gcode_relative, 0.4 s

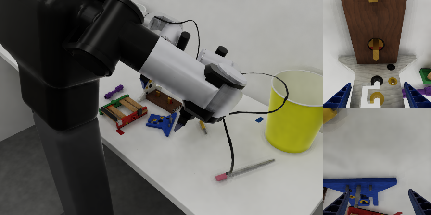R 294 -153 52, -15 31 -94, -88 -48 -1, 80. L 383 92 64, -1 34 -94, -100 -3 0, 76. Camera -364 -746 822, 54 56 -62, 72 -70 -1

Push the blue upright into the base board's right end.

T1 G91 G1 X40.0 Y15.1 Z78.7 A10.2 B-7.9 C-11.5 S80.3
T2 G91 G1 X-23.8 Y-19.0 Z55.5 A-4.2 B-1.8 C2.7 S76.8
